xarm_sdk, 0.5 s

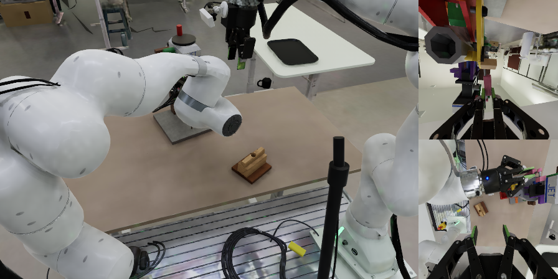R 381 -79 406, -2 9 -100, 100 6 -2, 67. L 511 76 305, 97 23 -8, -24 96 -13, 18. Camera -397 231 834, 72 -21 -66, -28 -96 0
right.set_servo_cartesian([381.5, -79.5, 405.9, -179.0, -5.1, 93.5])
right.set_gripper_position(651)
left.set_servo_cartesian([510.6, 76.4, 304.9, -122.4, 80.9, -108.6])
left.set_gripper_position(171)

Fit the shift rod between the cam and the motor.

right.set_servo_cartesian([381.3, -79.4, 406.0, -179.0, -5.1, 93.5])
right.set_gripper_position(652)
left.set_servo_cartesian([513.9, 65.7, 309.1, -180.7, 85.6, -167.2])
left.set_gripper_position(0)
